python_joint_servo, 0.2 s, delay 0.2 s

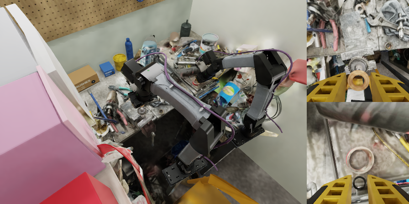R joints 2 107 66 -26 1 0, 419 -190 48, 41 0 -91, 3 -100 1, 17. L joints 19 85 90 -77 5 13, 295 286 245, 32 3 -95, 9 -100 0, 29. Camera -105 425 827, 52 -27 -81, -45 -89 0
right.servo_j([0.027, 1.860, 1.160, -0.445, 0.013, -0.006])
right.gripper.move(0.017)
left.servo_j([0.323, 1.477, 1.576, -1.350, 0.080, 0.227])
left.gripper.move(0.029)

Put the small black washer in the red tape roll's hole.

right.servo_j([0.029, 1.832, 1.174, -0.408, -0.007, -0.006])
right.gripper.move(0.015)
left.gripper.move(0.025)
